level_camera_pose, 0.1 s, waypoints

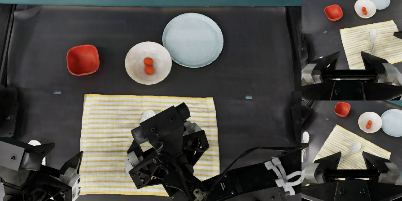R 3 520 77, -35 75 57, 87 4 48, 61. L -184 539 46, 26 72 64, 96 -10 -27, 61. Camera 689, 0 96 28, 100 0 0
R501630269465575557587504548061 L454635262526572564596490473061

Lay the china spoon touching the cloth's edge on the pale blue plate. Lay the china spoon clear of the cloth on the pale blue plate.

R497633263475574562594503535061 L451639254512571569599493489061
